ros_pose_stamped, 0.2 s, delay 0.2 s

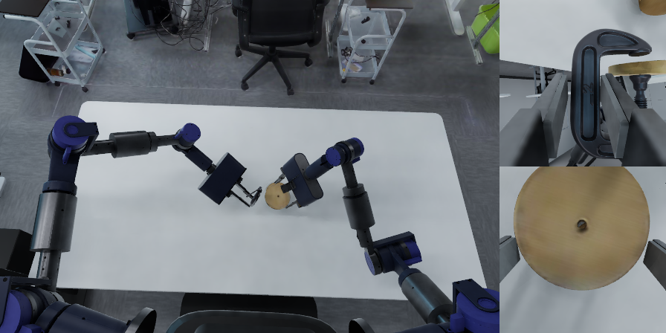R 466 -100 105, -3 38 -93, 88 44 15, 89. L 430 22 114, -43 -76 -49, 83 -54 11, 23. Camera 17 15 1236, 44 1 -90, 5 -100 1
right_pose: {position: {x: 0.4660, y: -0.0997, z: 0.1048}, orientation: {x: -0.505, y: -0.842, z: -0.158, w: 0.110}}
right_gripper: {position: 0.0894}
left_pose: {position: {x: 0.4295, y: 0.0221, z: 0.1135}, orientation: {x: 0.773, y: 0.387, z: -0.417, w: 0.281}}
left_gripper: {position: 0.0226}

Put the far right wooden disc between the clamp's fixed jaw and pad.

right_pose: {position: {x: 0.4678, y: -0.0949, z: 0.1051}, orientation: {x: -0.505, y: -0.841, z: -0.159, w: 0.110}}
right_gripper: {position: 0.0484}
left_pose: {position: {x: 0.4268, y: 0.0222, z: 0.1133}, orientation: {x: 0.772, y: 0.385, z: -0.420, w: 0.281}}
left_gripper: {position: 0.0000}
